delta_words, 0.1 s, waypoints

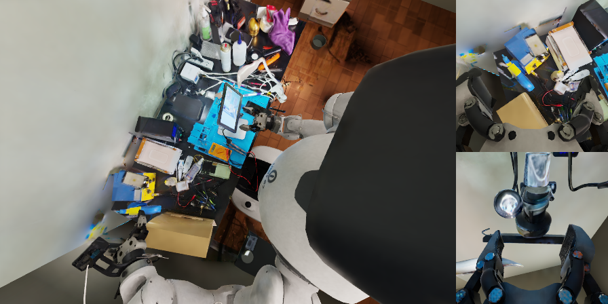R 64 711 239, -98 -5 19, -19 0 -98, 85. L -335 545 -184, -60 58 54, 67 1 74, 120. Camera 895, 0 99 11, 100 0 0

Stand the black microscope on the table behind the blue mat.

R left 28 away 4 tipaway 1 open 1
